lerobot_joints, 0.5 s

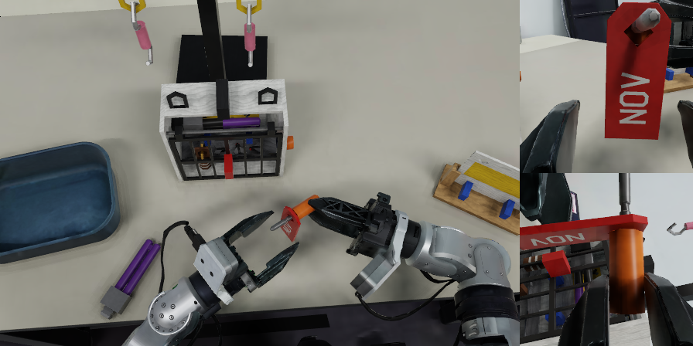R joints -21 -37 1 26 -46 -78 -5, 265 -80 144, 37 92 11, 12 -17 98, 17. L joints -6 26 -35 -11 -22 -11 -19, 247 -33 111, 54 -84 10, -84 -54 1, 50. Camera 64 3 709, 41 -2 -91, -6 -100 0
{"right_j1.pos": -20.9, "right_j2.pos": -36.9, "right_j3.pos": 1.5, "right_j4.pos": 25.8, "right_j5.pos": -46.4, "right_j6.pos": -77.5, "right_j7.pos": -5.1, "right_grip.pos": 21, "left_j1.pos": -5.6, "left_j2.pos": 25.9, "left_j3.pos": -34.6, "left_j4.pos": -11.4, "left_j5.pos": -21.5, "left_j6.pos": -10.7, "left_j7.pos": -19.0, "left_grip.pos": 62}

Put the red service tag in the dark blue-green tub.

{"right_j1.pos": -20.9, "right_j2.pos": -36.9, "right_j3.pos": 1.5, "right_j4.pos": 26.0, "right_j5.pos": -46.5, "right_j6.pos": -77.6, "right_j7.pos": -5.1, "right_grip.pos": 0, "left_j1.pos": -7.1, "left_j2.pos": 24.1, "left_j3.pos": -35.8, "left_j4.pos": -10.2, "left_j5.pos": -20.6, "left_j6.pos": -9.6, "left_j7.pos": -18.3, "left_grip.pos": 0}
